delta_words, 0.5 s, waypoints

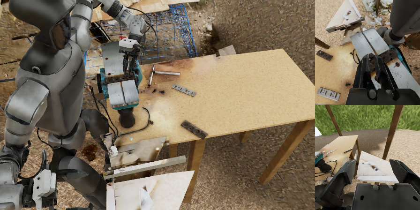R -185 622 243, 95 25 19, 18 5 -98, 80. L -118 663 703, -23 62 -75, -96 -3 27, 11. Camera 849, -1 77 64, 100 1 0

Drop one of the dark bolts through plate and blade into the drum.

R right 0 L left 69 down 14 away 1 tipnear 13 ccw 3 tipleft 2 close 11
